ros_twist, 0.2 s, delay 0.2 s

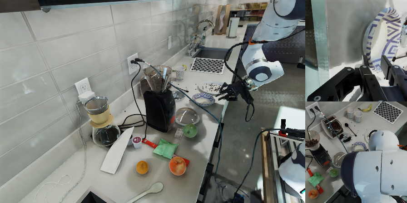R 362 -392 63, 73 -2 -68, 68 0 73, 26. Camera 313 533 609, 42 -72 -55, -88 -47 -6

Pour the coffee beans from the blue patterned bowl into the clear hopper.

twist: {linear: {x: -0.012, y: 0.000, z: 0.046}, angular: {x: -0.01, y: 0.00, z: -0.01}}
gripper: {position: 0.078}
